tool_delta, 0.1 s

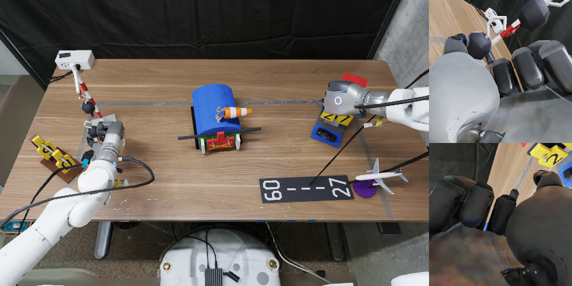R 362 648 549, 39 52 76, 88 3 -48, 33, tips -82 -142 224, -78 -183 224, -38 -138 130, -17 -140 127, 0 -150 119. L -390 755 517, -85 9 51, 52 0 86, 33, tips -57 150 219, -58 195 221, -22 148 125, -2 150 121, 15 159 110. Camera 869, 0 85 53, 100 0 0

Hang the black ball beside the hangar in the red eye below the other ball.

R500500500500500500502i500500500l500500500 L506504530498511502467t500500500i500499500m500500500
